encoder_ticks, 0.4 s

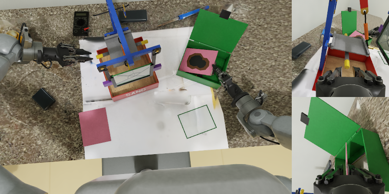R joints -2 8 -90 103 152 21 -34, 477 -314 86, 87 36 -33, -17 -40 -90, 14. L joints -35 -39 105 -68 -87 -10 61, 525 194 175, 9 -87 -48, -93 -25 27, 29. Camera 129 1 1044, 24 -2 -97, -7 -100 0
2030,2140,1027,3221,3775,2287,1660,14,1649,1607,3244,1277,1060,1938,2739,29

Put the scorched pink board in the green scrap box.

2077,2091,1040,3287,3682,2298,1841,20,1649,1607,3244,1277,1060,1938,2739,30
